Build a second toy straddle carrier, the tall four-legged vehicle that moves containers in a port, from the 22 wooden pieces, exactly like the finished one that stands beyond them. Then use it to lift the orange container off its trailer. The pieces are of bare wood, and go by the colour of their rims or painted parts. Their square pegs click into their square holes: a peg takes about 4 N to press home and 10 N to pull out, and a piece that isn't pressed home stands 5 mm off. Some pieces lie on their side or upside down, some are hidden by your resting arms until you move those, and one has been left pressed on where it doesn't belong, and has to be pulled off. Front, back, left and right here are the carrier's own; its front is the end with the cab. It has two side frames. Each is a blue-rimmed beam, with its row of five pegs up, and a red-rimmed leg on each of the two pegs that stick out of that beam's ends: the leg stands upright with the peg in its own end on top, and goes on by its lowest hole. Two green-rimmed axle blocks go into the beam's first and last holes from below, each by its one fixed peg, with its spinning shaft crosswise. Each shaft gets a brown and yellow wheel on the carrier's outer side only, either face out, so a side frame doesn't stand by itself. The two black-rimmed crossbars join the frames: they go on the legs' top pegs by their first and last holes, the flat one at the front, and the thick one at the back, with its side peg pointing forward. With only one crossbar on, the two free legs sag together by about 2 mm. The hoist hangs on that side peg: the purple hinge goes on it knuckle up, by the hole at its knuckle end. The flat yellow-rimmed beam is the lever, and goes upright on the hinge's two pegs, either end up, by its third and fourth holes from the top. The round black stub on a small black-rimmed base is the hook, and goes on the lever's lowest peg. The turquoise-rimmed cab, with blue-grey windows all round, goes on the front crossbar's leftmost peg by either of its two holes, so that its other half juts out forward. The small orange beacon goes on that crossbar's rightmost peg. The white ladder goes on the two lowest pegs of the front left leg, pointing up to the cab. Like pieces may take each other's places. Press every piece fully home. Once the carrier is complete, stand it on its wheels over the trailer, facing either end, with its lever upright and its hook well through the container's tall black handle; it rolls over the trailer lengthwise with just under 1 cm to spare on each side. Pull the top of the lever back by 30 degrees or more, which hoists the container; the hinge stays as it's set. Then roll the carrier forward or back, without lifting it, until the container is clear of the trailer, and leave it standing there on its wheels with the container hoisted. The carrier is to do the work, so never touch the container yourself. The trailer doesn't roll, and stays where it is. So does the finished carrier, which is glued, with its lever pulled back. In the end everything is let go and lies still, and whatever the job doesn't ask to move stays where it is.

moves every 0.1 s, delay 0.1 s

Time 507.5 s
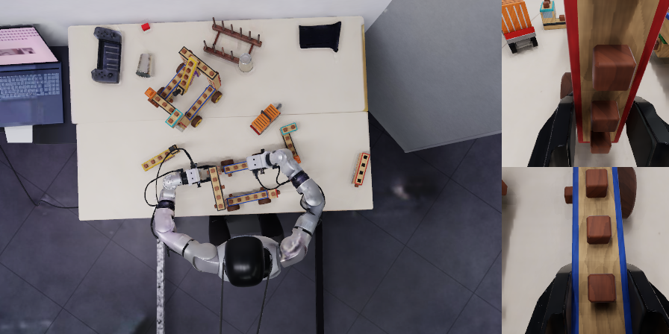C587 R495864271431571486478498598031e551819238 L465858264594527522522502402032e423825213

R499502500
R498501499
R498501498
R498501498
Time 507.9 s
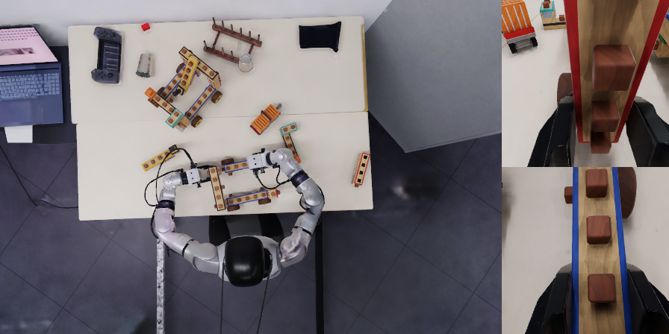C587 R495864270431571486478498597031e550819238 L465858264594527522522502402032e423825213

R498501498
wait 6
R500499500
R500498499
R500498499
hold
R501499502
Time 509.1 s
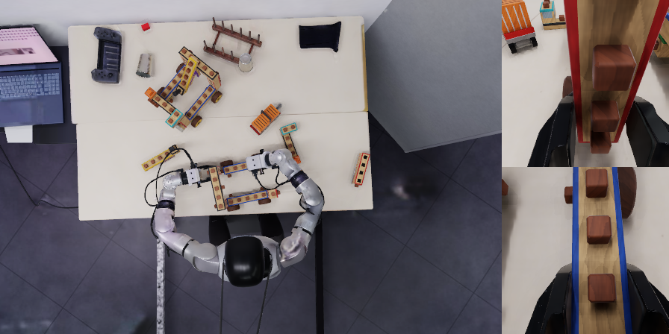C587 R494864269431571485476498597031e550819238 L465858264594527522522502402032e423825213

R500499502
R500499501
R500499500
R499498499
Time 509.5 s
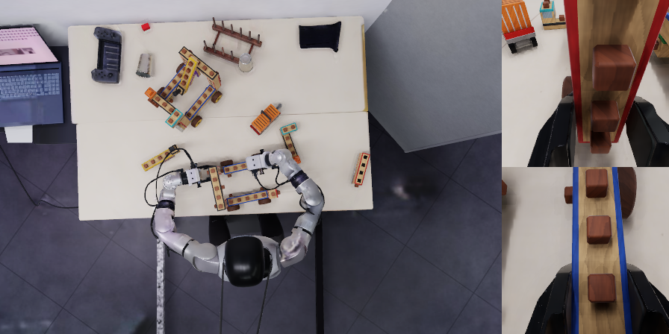C587 R494864269431571485477498597031e550819238 L465858264594527522522502402032e423825213

R499497500
R499498501
R498498502
R498498503
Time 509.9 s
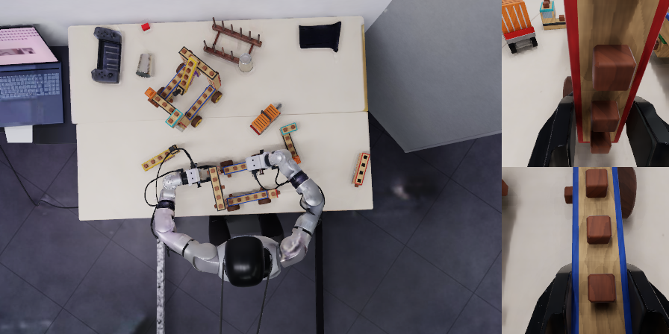C587 R494864269432572485477498597031e550819238 L465858264594527522522502402032e423825213

R498498504
R498498503
R498499502
R498499501
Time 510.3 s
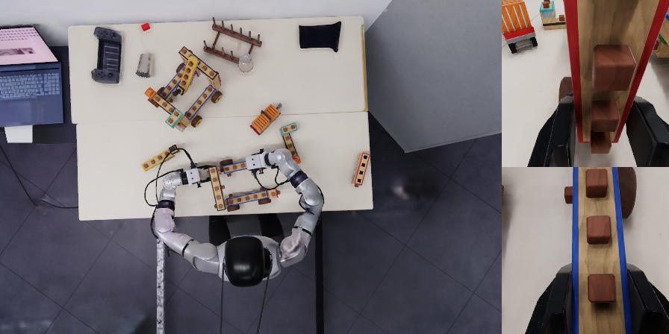C587 R494864270431571486478498597031e550819238 L465858264594527522522502402032e423825213

R499499500
R499499499
R498499498
R499498497
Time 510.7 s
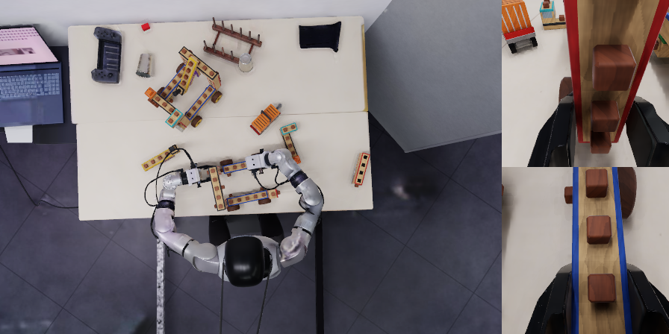C587 R494864270431571486478498597031e550819238 L465858264594527522522502402032e423825213

R499498496
R499498496
R498497497
R498497499
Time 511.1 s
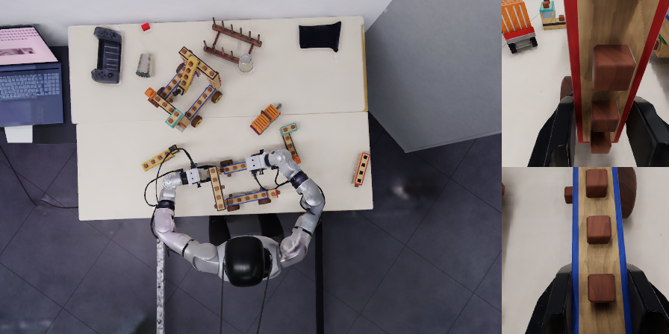C587 R494864269432572487478497597031e551819238 L465858264594527522522502402032e423825213

R497497499
R497497501
R497497501
R497497502
R496497503
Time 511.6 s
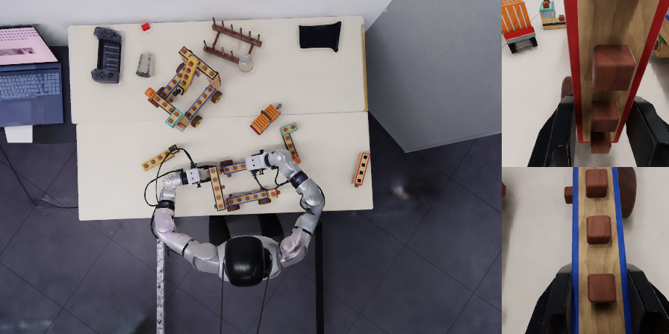C587 R494864269432572486478498598031e550819238 L465858264594527522522502402032e423825213

R496498502
R496499500
R495498500
R494498499
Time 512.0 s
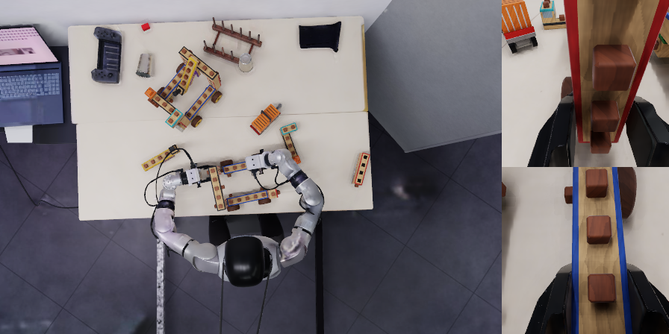C587 R494864270432572485478499597031e550819238 L465858264594527522522502402032e423825213

R494498499
R494498499
R495498500
R495498500
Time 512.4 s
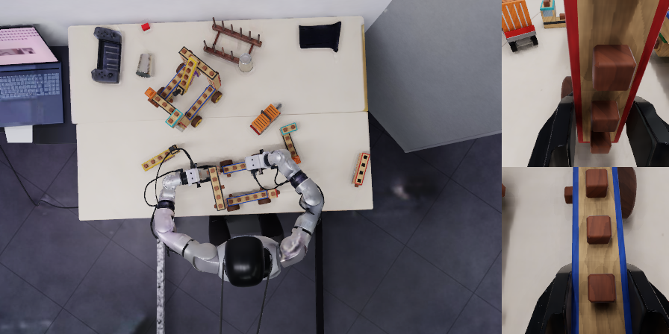C587 R494864270432572486478499598031e550819238 L465858264593528522523502403032e423825213

R495498500
R495498500
R496498500
R497498500
R497498500
R497498500
R497498500
R498498500
R498498500
R497498500
R498498500
R498498500
R497498500
R501498500
R505498501
R506498501
R508499502
R507499501
R506500501
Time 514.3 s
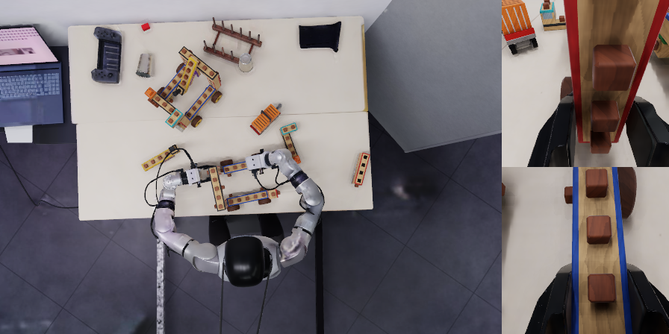C587 R494864270431571486477497597031e550819238 L466858264594527522522502402032e423825213

R505500500 L498501501
R504500500 L498501500
R504501500 L498501501
R503501499
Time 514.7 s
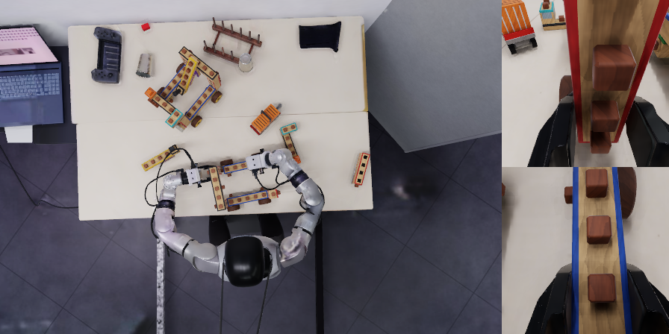C587 R494864270431571486477497597031e550819238 L466858264594527522522502402032e423825213

R503501500
R504501500
R504501500
R504500500
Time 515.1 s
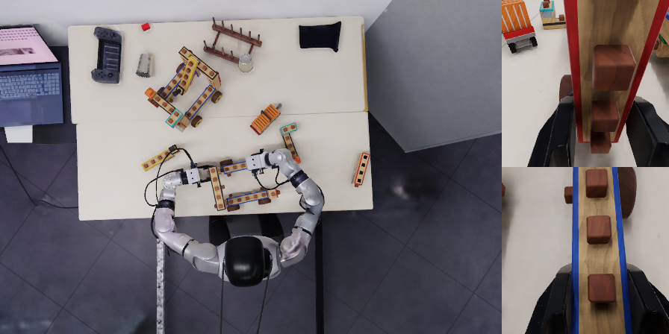C587 R494864270431571486477497597031e550819238 L465858264594527521522502402032e423825213

R504501500
R504501500
R503501500
R503501500
R502501500
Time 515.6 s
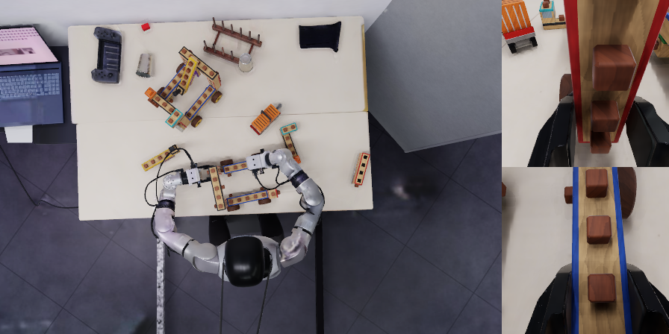C587 R494864270431571486477497597031e550819238 L465858264594527521522502402032e423825213

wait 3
R500501501
R500502502
R500502502
hold
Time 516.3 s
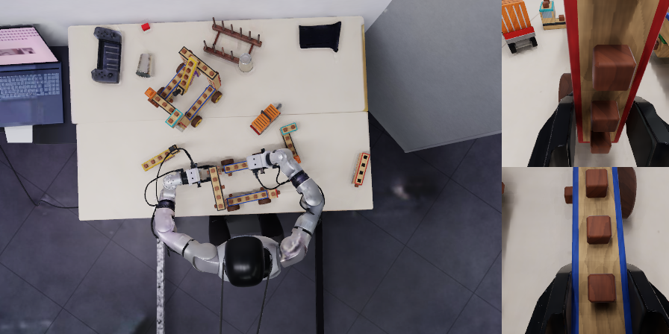C587 R495864271431571486478498598031e550819238 L465858264594527521522502402032e423825213

hold
hold
hold
hold
hold
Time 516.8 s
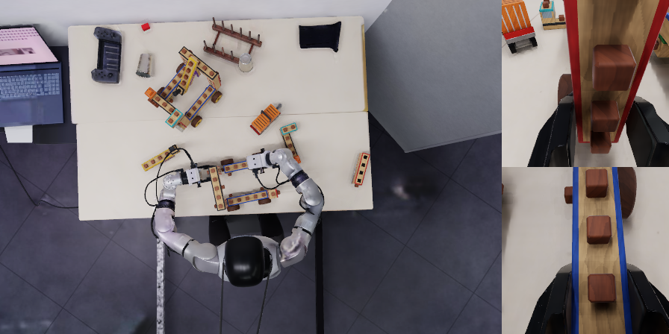C587 R495864271431571486478498597031e550819238 L465858264594527521522502402032e423825213

hold
R500500499
R500500498
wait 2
R500500501
R500500500
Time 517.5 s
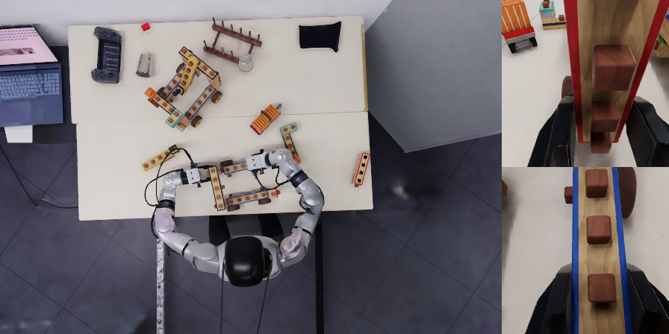C587 R494864270431571485477498597031e550819238 L465858264594527521522502402032e423825213

R499500503
R498501504
R499502504
R498501501
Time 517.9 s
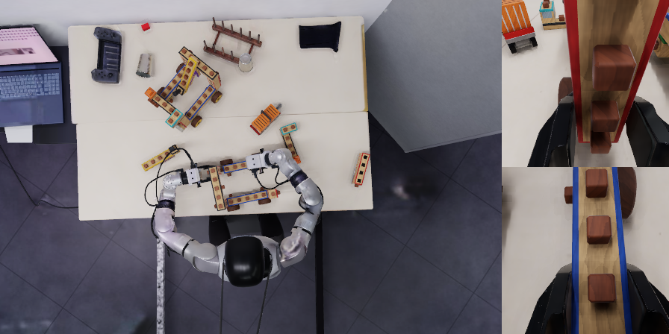C587 R494865270431571485478498597031e550820238 L465858264594527521522502402032e423825213

R499500498
R499500496
R499499495
R500499495
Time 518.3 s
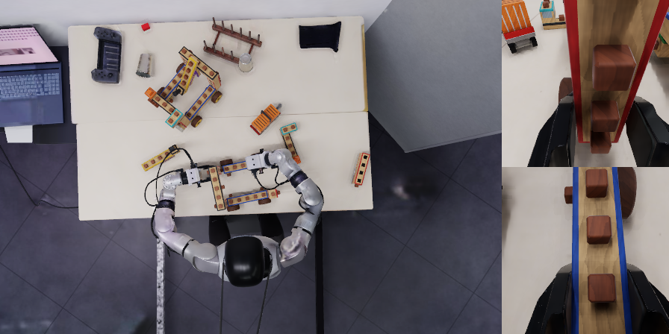C587 R494865270431571486478498597031e550819238 L465858264594527521522502402032e423825213

R499498495
R499497496
R498496498
R498496500
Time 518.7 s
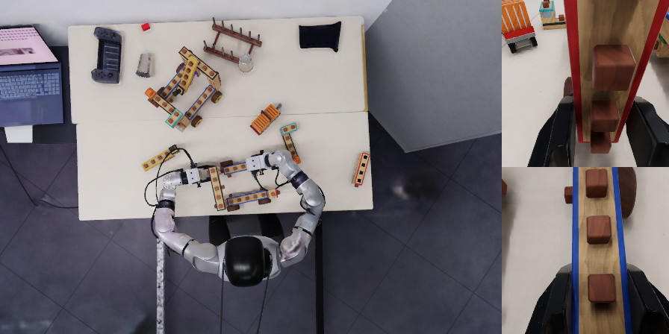C587 R494864269432572486477498597031e551819238 L465858264594527521522502402032e423825213

R497496502
R497496504
R497497504
R496498504
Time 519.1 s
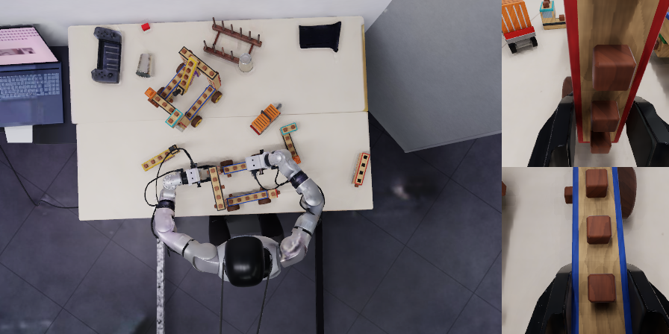C587 R494864270432572486478498598031e550819238 L465858264594527522522502402032e423825213

R497499503
R497500503
R497500501
R498500499
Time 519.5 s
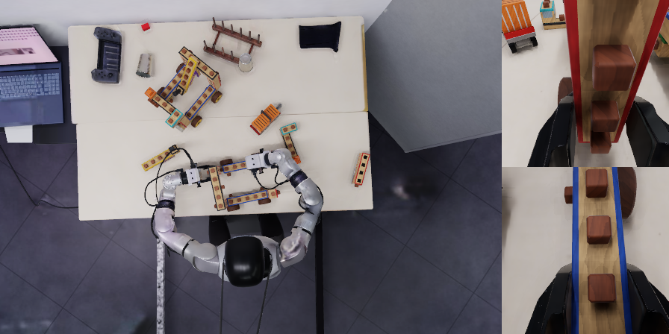C587 R494865270431571486478498598031e550819238 L465858264594527522522502402032e423825213

R498500496
R498499495
R498499494
R498498494
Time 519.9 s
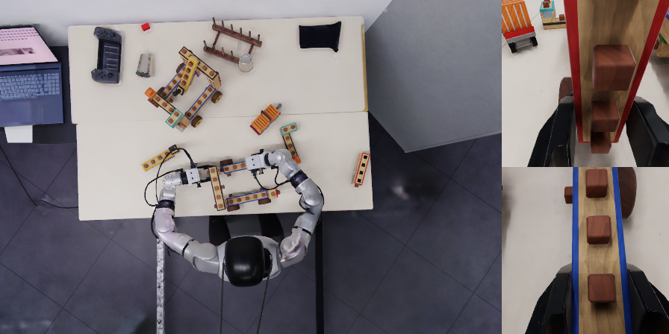C587 R494865270431572487478497598031e550819238 L465858264594527522522502402032e423825213

R497498497
R496499500
R494499500
R493499500
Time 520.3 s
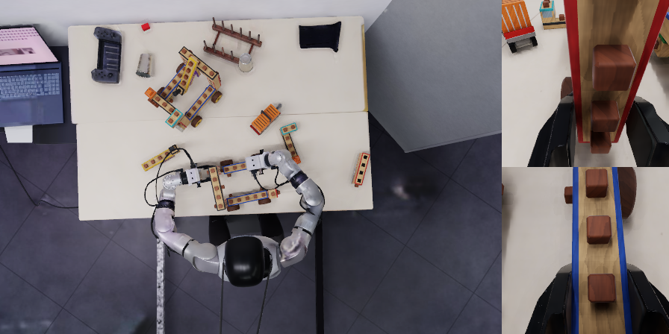C587 R494865270432572486478498598031e550819238 L465858264594527522522502402032e423825213

R494499499
R494498499
R494499498
R494499498
R494498499
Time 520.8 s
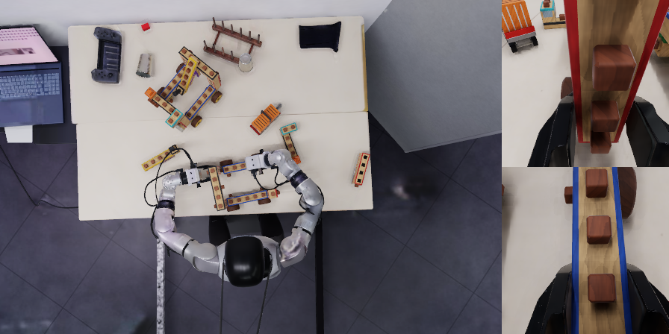C587 R494865270432572486478498598031e550819238 L465858264594527522522502402032e423825213

R495499499
R496499499
R496499499
R496499499
R496499499
R496499499
R497499499
R497499499
R496499499
R496499499
R497499499
R500499500
R503499501
R506499501
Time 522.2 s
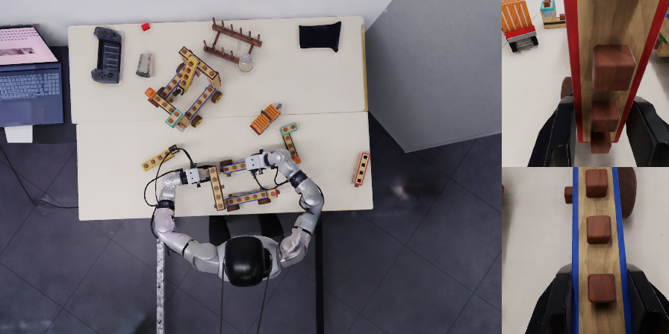C587 R494865270432572486478498598031e550819238 L465858264594527522522502403032e423825213

R507499501
R506499500
R505498501
R504498501
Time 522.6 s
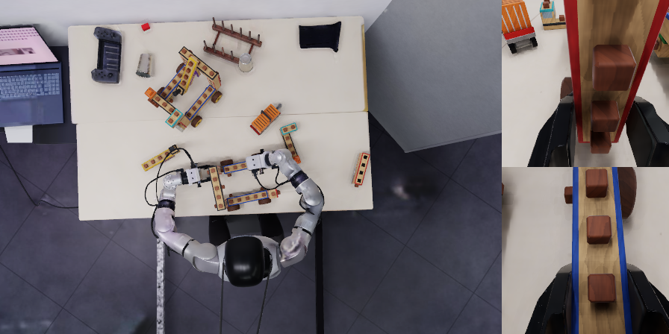C587 R494865270431571486477497597031e550819238 L466858264594527522522502402032e423825213

R503499501
R502499501
R502499501
R502499500
R502499500
R502499500
R503498500
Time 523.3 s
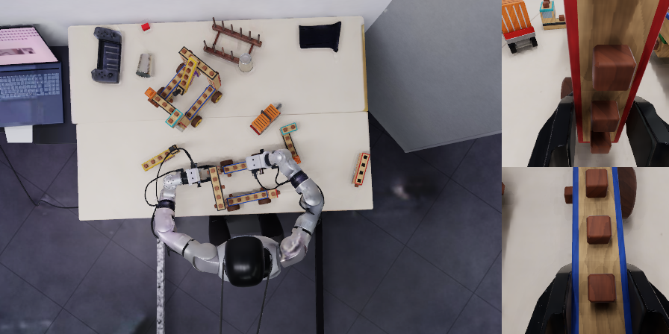C587 R494865270431571486477498597031e550819238 L465858264594527522522502402032e423825213

R503499500
R502499501
R502499501
R502499501
